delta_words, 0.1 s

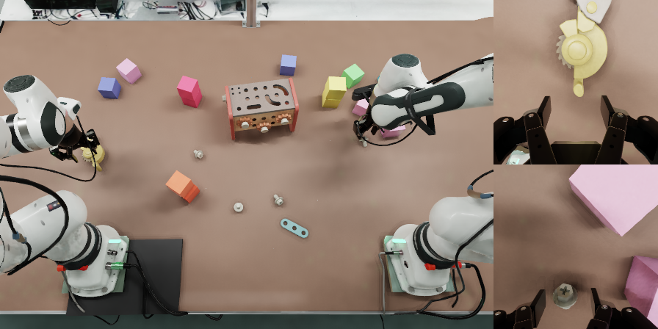R 448 1002 492, 4 99 -16, 96 0 28, 57. L -555 933 378, -4 99 -13, 86 10 50, 63. Camera 1040, 0 94 35, 100 0 0

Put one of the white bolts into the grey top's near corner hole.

R left 5 down 13 near 2 cw 1 close 1 L right 0 tipaway 0 close 1
